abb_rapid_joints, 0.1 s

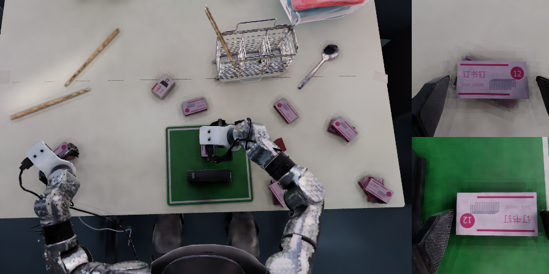R joints -59 -33 56 18 19 30 59, 307 -13 17, -1 59 -81, 100 2 0, 79. L joints -5 55 19 3 -83 49 47, 276 402 43, 54 47 -70, 66 -75 0, 81. Camera 149 7 863, 21 -1 -98, -1 -100 1
T_ROB_R: MoveAbsJ [-58.8,-33.5,56.4,18.1,18.8,29.7,58.6], vmax, fine, tool0;
T_ROB_R: g_MoveTo 78.8;
T_ROB_L: MoveAbsJ [-5.1,54.5,18.7,3.0,-83.2,49.3,46.7], vmax, fine, tool0;
T_ROB_L: g_MoveTo 80.9;

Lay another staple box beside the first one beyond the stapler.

T_ROB_R: MoveAbsJ [-58.8,-33.5,56.4,18.1,18.8,29.6,58.6], vmax, fine, tool0;
T_ROB_R: g_MoveTo 79.6;
T_ROB_L: MoveAbsJ [-4.9,53.4,17.1,3.8,-80.6,47.6,44.8], vmax, fine, tool0;
T_ROB_L: g_MoveTo 81.8;
